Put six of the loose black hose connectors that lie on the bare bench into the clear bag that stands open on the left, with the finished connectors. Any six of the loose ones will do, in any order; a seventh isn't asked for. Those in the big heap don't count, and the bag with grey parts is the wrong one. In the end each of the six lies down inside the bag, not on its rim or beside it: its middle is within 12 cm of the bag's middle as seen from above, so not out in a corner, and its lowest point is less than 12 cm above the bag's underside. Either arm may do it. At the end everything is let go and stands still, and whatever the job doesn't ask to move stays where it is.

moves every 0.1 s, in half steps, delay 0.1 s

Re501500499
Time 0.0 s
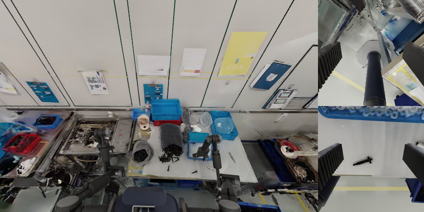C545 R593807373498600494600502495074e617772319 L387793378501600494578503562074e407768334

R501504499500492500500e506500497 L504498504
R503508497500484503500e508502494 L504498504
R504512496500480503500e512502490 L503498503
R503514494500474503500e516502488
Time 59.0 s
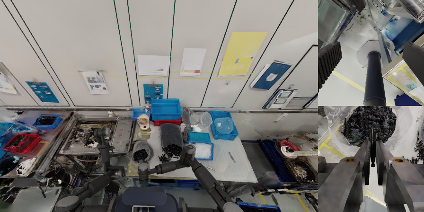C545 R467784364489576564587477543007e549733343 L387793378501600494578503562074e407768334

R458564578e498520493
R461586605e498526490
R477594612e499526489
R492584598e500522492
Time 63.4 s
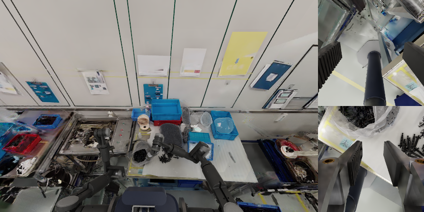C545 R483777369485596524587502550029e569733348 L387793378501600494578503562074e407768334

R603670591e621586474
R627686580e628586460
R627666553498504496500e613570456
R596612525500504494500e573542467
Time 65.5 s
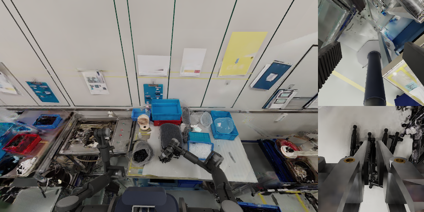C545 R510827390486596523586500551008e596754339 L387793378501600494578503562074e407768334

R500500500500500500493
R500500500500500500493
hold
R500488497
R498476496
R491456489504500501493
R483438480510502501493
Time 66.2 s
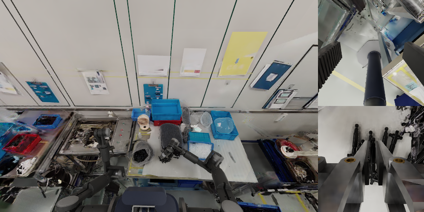C545 R510824388486596524586500550007e596753339 L387793378501600494578503562074e407768334

R464422465518502501493
R452412454523502499493
R439412445524500500493
R432416447523500502493
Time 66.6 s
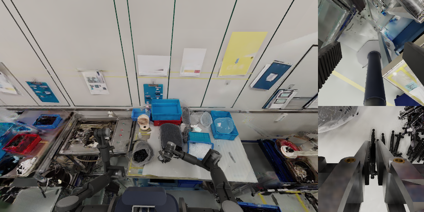C545 R503807381488592537588493546007e591749342 L387793378501600494578503562074e407768334

R424420447523500502493
R418422450524502500493e399454516
R409424452524500500493e387446511
R406424461524500500493
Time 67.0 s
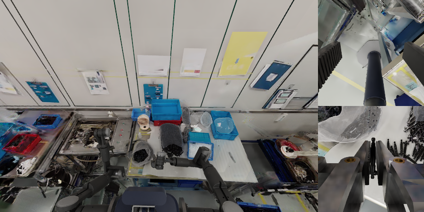C545 R489791370489585552590486541007e573743345 L387793378501600494578503562074e407768334

R416438467523500502493
R427452474523500499493
R458476484513500498493
R483492490e484484499
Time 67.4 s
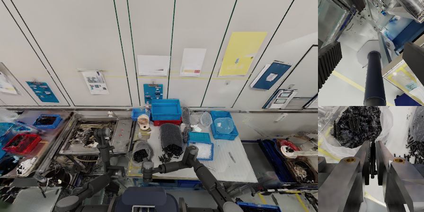C545 R474780365491575565590479537007e553736343 L387793378501600494578503562074e407768334

Re502490504
hold
hold
hold
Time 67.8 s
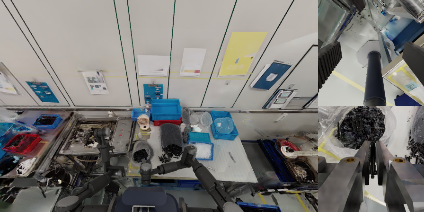C545 R473779364491575566590479537007e551734343 L387793378501600494578503562074e407768334

R495506509e503502500
R476524527499500501493e500508497
R460546550e495514493
R455564573497502500493e492518490
R457574583e491520489
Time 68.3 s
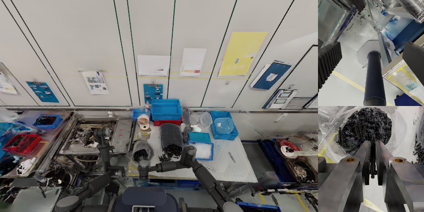C545 R466785373490575565590480538007e550736342 L387793378501600494578503562074e407768334

R469580588e491520489
R478578583e491518489
R493564567501502499493e492516490
R499540540e494510492
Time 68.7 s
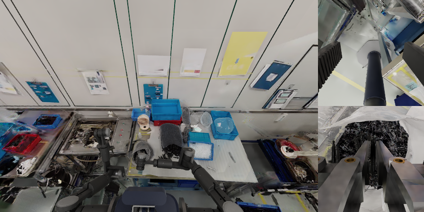C545 R459801391490575565591480537007e549740340 L387793378501600494578503562074e407768334

R502518513e496504496
R501504501
hold
hold
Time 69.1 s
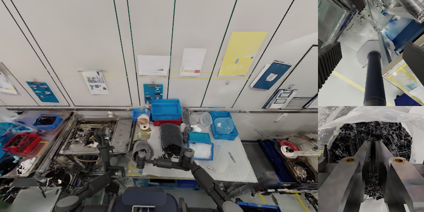C545 R459804394490575566591480537007e548741339 L387793378501600494578503562074e407768334

hold
R499510507
R498522511
R499518507
R500512506
R499512507
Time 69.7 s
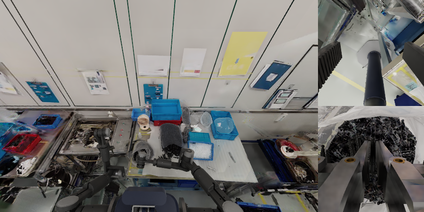C545 R459807396490575566591480537007e548742339 L387793378501600494578503562074e407768334

R500512506e497518489
R500510503e495520487
R499508499499500499514
R500502500500500500509
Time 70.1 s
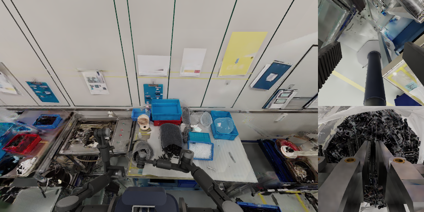C545 R458809397490575566590479537007e548744337 L387793378501600494578503562074e407768334

R500500500500500500507
hold
hold
hold
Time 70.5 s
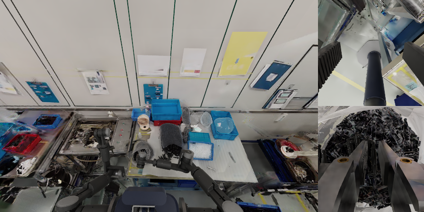C545 R458810397490575566590479537014e548744337 L387793378501600494578503562074e407768334

R501486493
R502474483
R503454464
R503438449
R510426436490500502500
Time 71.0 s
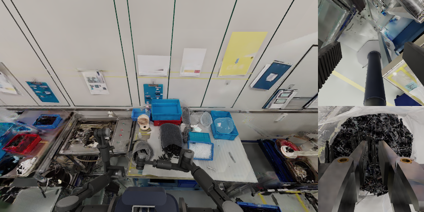C545 R459803391491575566590478537014e548743338 L387793378501600494578503562074e407768334

R516422426476500503500e505478513
R532420432473500503500e515478516
R545420438472502504500
R564424453473500503540
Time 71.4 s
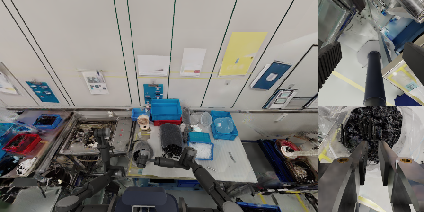C545 R465787375490585551590486540014e550738341 L387793378501600494578503562074e407768334

R576428464473500503540
R571442481473502503531
R560454490473502503512e549468526
R534476498485502502500e533476517
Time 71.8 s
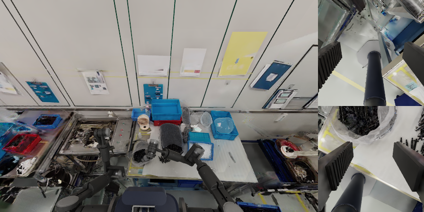C545 R479774366489594532590496543054e557734346 L387793378501600494578503562074e407768334

R513490509
hold
hold
hold
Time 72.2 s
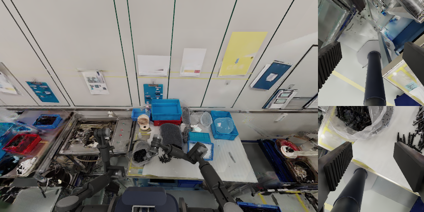C545 R482771367489595528591498542055e561731348 L387793378501600494578503562074e407768334

hold
hold
hold
hold
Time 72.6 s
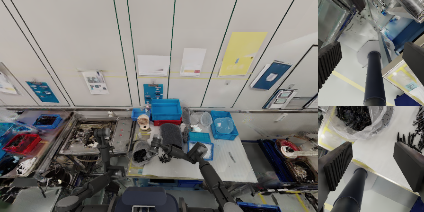C545 R482771367489595528591498542055e561731348 L387793378501600494578503562074e407768334

hold
hold
hold
hold
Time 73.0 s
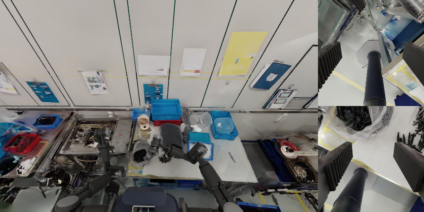C545 R482771367489595528591498542055e561731348 L387793378501600494578503562074e407768334

hold
hold
hold
hold
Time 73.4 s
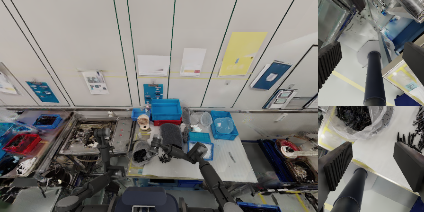C545 R482771367489595528591498542055e561731348 L387793378501600494578503562074e407768334

done
